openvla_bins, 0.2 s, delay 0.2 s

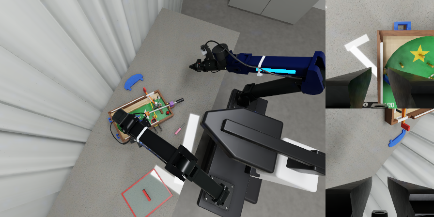R 160 -222 839, -71 -11 69, -70 16 -69, 28. L -163 141 834, -17 37 91, -50 -83 25, 26. Camera 962, 0 -28 -96

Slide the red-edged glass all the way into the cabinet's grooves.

128 128 128 128 128 128 84 127 130 134 128 128 128 74
